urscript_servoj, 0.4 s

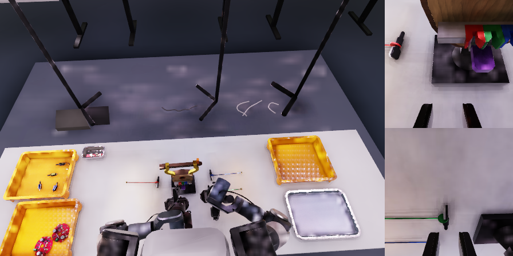R joints -34 -38 39 -119 157 -88 -35, 299 -135 84, 26 5 -96, -6 100 4, 19. L joints -38 28 -70 -109 -23 87 4, 301 52 69, 70 3 -72, 3 -100 -2, 29. Camera -98 -22 1317, 57 -2 -82, -5 -100 -1
servoj([-0.5936, -0.6644, 0.6847, -2.0684, 2.7389, -1.5392, -0.6091]) # right
rq_move(149) # right
servoj([-0.6590, 0.4843, -1.2252, -1.9068, -0.4042, 1.5099, 0.0664]) # left
rq_move(92) # left

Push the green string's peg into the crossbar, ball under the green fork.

servoj([-0.6236, -0.6810, 0.7302, -2.0317, 2.7290, -1.5016, -0.5657]) # right
rq_move(145) # right
